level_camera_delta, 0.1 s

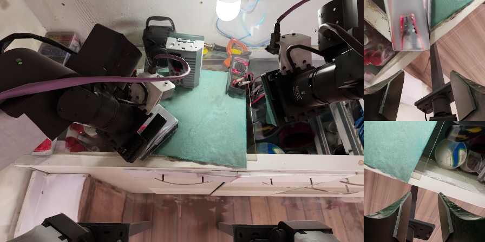R 201 390 198, -13 91 39, 95 0 33, 40. L -120 410 151, 21 95 22, 72 0 -69, 70. Camera 567, -2 90 43, 100 2 0

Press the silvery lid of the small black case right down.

done
